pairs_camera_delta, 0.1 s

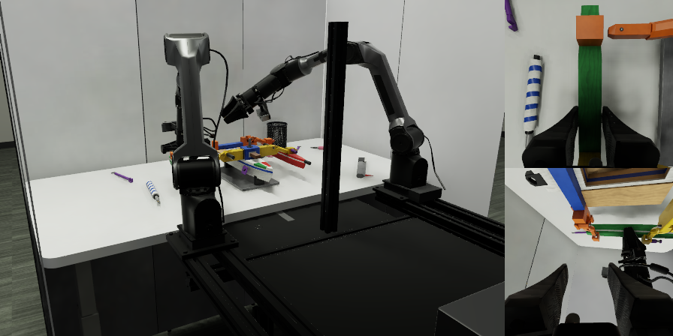R -81 -164 1410, -81 58 5, 25 43 -86, 47. L -201 -5 1325, -10 85 51, 88 -17 45, 26. Camera 453, -1 -96 -29

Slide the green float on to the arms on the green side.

R: position x=-3 y=+0 z=-1 rotation rx=+0.0 ry=-0.4 rz=+0.4 grip=+1 | L: position x=+3 y=-2 z=+1 rotation rx=-0.1 ry=-0.3 rz=-0.5 grip=-26
